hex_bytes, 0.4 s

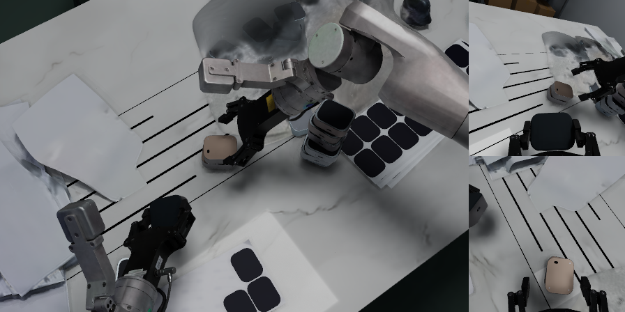R -7 774 411, -61 79 -6, -12 -1 99, 69. L -101 750 270, 18 42 89, 89 -45 4, 58. Camera 864, 0 90 44, 100 0 0

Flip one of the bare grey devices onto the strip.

7AF85E89B7EC72383E0006D97298FB9A3743A15C44
